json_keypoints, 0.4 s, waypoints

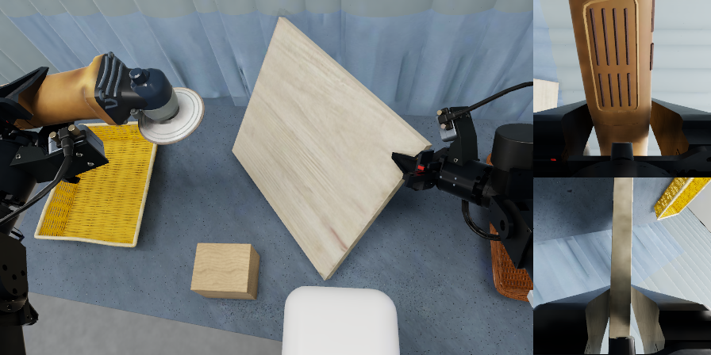R 453 -124 300, 59 67 -44, -40 72 57, 18. L 414 311 566, 99 -16 -2, 2 0 100, 49. Camera 139 -18 881, 43 18 -88, 6 -98 -17
{"right": {"points": [382.3, -205.0, 353.2, 460.9, -137.8, 289.6, 445.9, -110.6, 311.0]}, "left": {"points": [295.9, 330.0, 568.1, 415.0, 310.8, 600.6, 413.8, 310.7, 531.8]}}

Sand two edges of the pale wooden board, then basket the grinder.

{"right": {"points": [356.9, -226.4, 352.8, 421.6, -150.5, 285.3, 415.9, -136.6, 298.5]}, "left": {"points": [295.8, 329.6, 568.1, 414.7, 311.3, 578.0, 414.1, 311.3, 552.0]}}
